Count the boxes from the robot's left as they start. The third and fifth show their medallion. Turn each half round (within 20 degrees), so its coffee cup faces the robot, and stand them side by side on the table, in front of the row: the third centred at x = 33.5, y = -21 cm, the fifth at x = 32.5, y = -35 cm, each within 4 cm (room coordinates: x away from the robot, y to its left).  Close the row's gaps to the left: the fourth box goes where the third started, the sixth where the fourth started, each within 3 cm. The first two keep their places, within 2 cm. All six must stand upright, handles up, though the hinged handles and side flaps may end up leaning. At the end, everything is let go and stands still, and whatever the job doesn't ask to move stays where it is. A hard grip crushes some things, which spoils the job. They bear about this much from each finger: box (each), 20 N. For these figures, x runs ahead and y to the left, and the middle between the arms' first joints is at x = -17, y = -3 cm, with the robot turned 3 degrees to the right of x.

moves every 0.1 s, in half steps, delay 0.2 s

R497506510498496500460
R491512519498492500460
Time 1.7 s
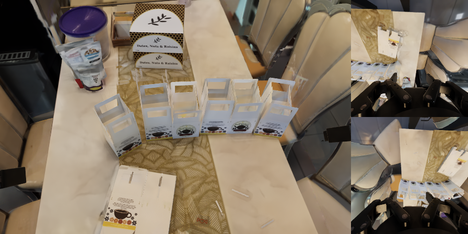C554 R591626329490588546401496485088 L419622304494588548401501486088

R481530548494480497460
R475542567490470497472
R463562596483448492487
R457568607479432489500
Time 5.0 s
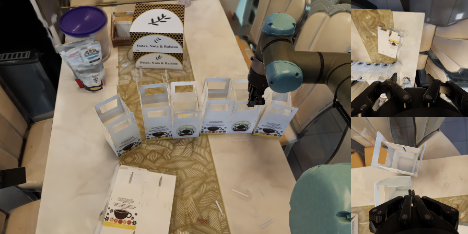C554 R566685394500600501500501400004 L419622304494588548401501486088

hold
R499500490
R500496482
R502492468
R504488458
R504492440
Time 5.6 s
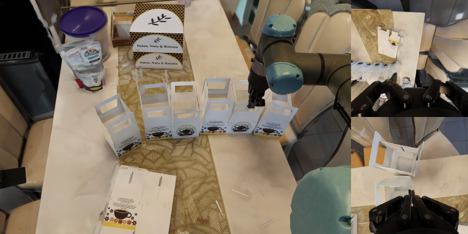C554 R566684392500600500500500400004 L419622304494588548401501486088

R503496430
R505498418
R506496414
R507496404
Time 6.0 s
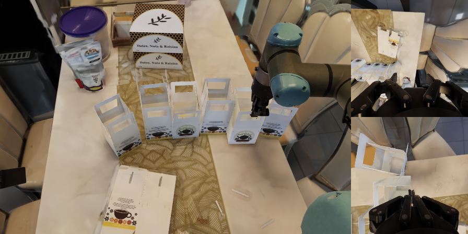C554 R567684380500600500500500400004 L419622304494588548401501486088

R508498398
R506502408
R506506422
R503506450
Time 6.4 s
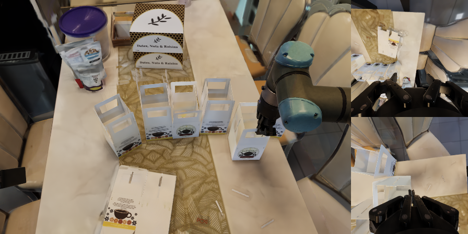C554 R568684362500600500500500400004 L419622304494588548401501486088

R503502466
R500500486500500500514
R501500492
hold
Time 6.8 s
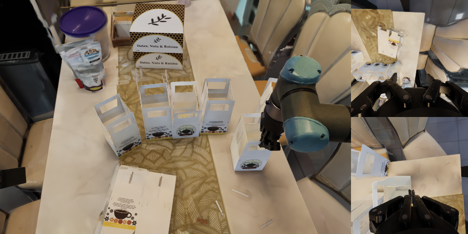C554 R569684354500600500500500400004 L419622304494588548401501486088

R500500498500500500491
R500498500500500500489
R500498500500500500490
hold
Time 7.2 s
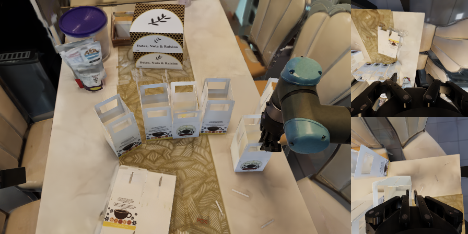C554 R569684354500600500500500400007 L419622304494588548401501486088

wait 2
R500500500500512500500
R500500500500522500500
R492500499500548500500
R486498500500564500500
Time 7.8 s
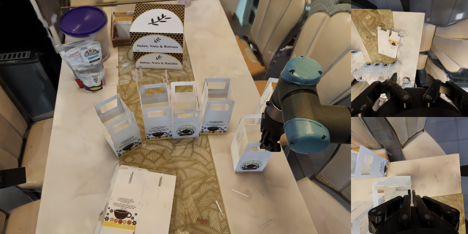C554 R569684354500600500494500400007 L419622304494588548401501486088

R471496502500586500500
R463496505500594500500
R458498512500602500500
R459498519500604500500
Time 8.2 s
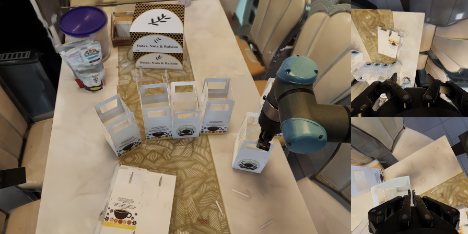C554 R565683354500600500447500415007 L419622304494588548401501486088

R466498528500604500500
R469500532500604500500
R481500538498602500500
R484500540498602502500
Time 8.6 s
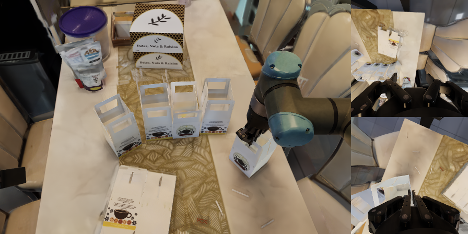C554 R558683359500600501406500467007 L419622304494588548401501486088

R507498541500600500500
R523500539500598500500
R553502529500598500500
R566504519500600500500
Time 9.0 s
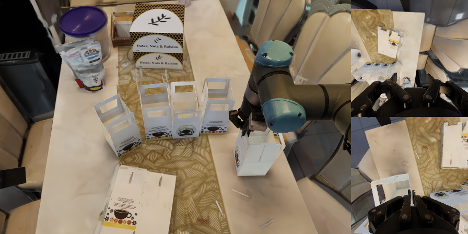C554 R558682366500600500405500530007 L419622304494588548401501486088

R566504503500602500500
R560502492500602500500
R547500484500590500500
R537500483500580500500
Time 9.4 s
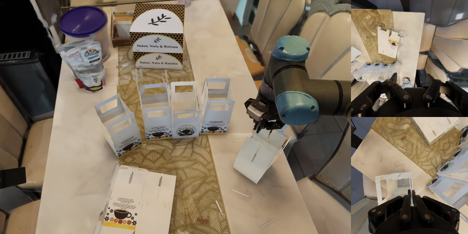C554 R570682368500600500443500582007 L419622304494588548401501486088

R522500487500554500500
R516502488500538502500
R505502493500516502500
R503502496500508500500
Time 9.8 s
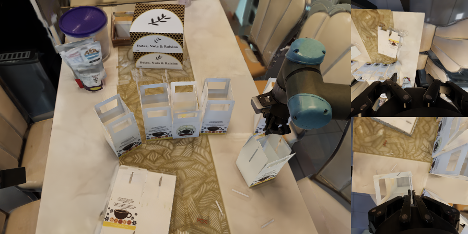C554 R575682366500600500479500598007 L419622304494588548401501486088

hold
hold
hold
hold
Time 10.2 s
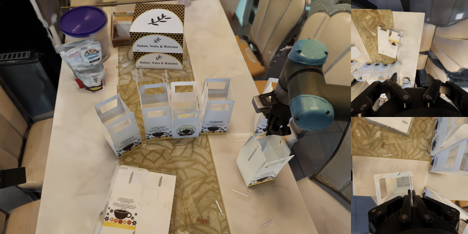C554 R576682365500600500482500598007 L419622304494588548401501486088

R498502500500500500509
R498500500500500500509
R500486500500500500508
R500472500
R498438502500500500526
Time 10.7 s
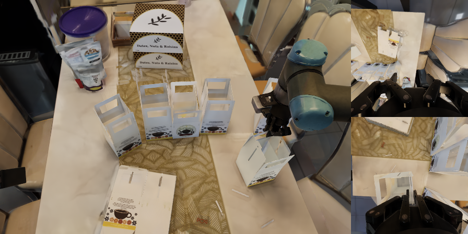C554 R575682365500600500482500598016 L419622304494588548401501486088

R494416503500500500527
R466422512500502500525
R441446520500502500513
R399476533500504500500
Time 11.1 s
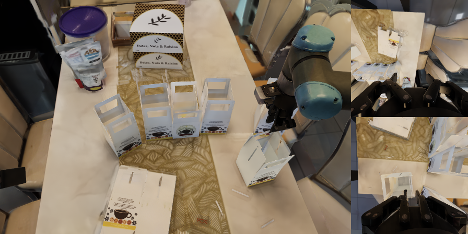C554 R574669366500600500483500598041 L419622304494588548401501486088

R373492541500506500500
R352502549500508500500
R348502550500510500500
R348500550500510500500
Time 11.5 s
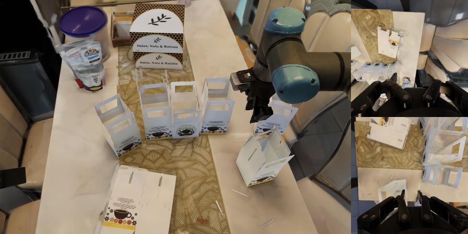C554 R552666373500600500486500599042 L419622304494588548401501486088

R348502550500510500500
R367508545498506500500
R382514539498506500500
R422516526
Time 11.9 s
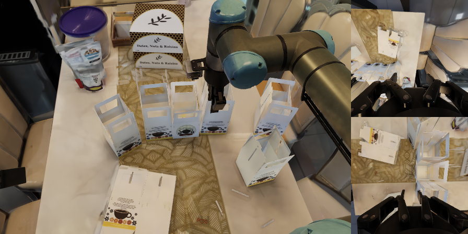C554 R524666382500600500492500600042 L419622304494588548401501486088

R447514517
R479510505
R490504503
hold
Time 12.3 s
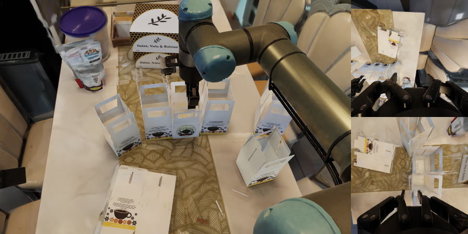C554 R513669386501600500493500600042 L419622304494588548401501486088

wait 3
R504512499
R509520495
R513542496500496500500
R514552498502494502500
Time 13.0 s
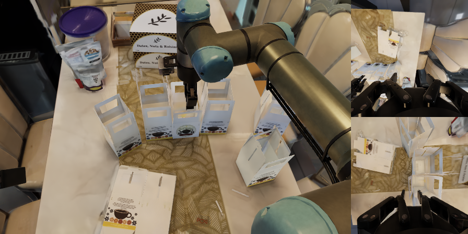C554 R514671385501600499494501600042 L419622304494588548401501486088

R511558510
R505554521
R499540526500500500477
R499532522500500500477
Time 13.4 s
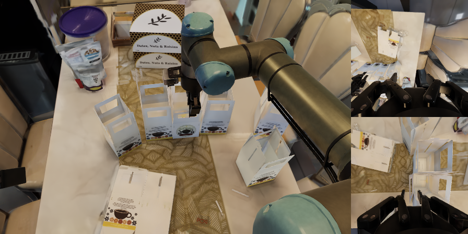C554 R515680387500600500491500600042 L419622304494588548401501486088

R498514512500500500462
R501506504500500500478
R500500500500500500484
hold
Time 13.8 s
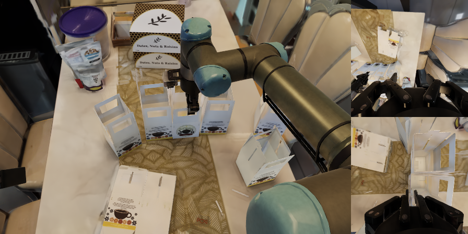C554 R515684389500600500491500600005 L419622304494588548401501486088

hold
hold
R503498492
R504494486
R506490471
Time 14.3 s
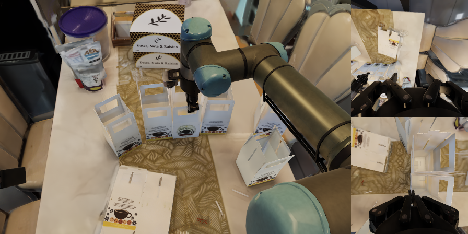C554 R515684389500600500491500600004 L419622304494588548401501486088

R507486463
R511488445
R513492437
R514496425
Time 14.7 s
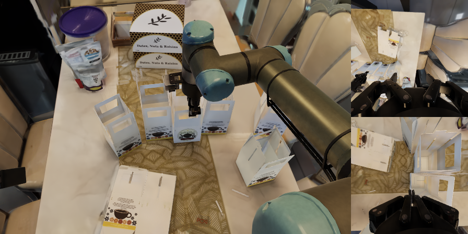C554 R517683382500600499491501600004 L419622304494588548401501486088

R515496421
R516496411
R517496405
R515498415
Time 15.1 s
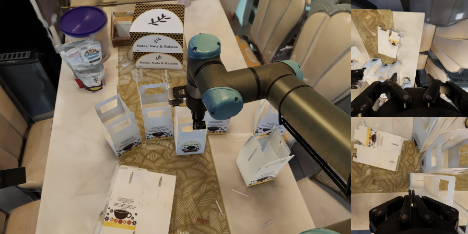C554 R520683368500600499491501600004 L419622304494588548401501486088

R514502429
R508504455
R504502470
R502498488500500500514
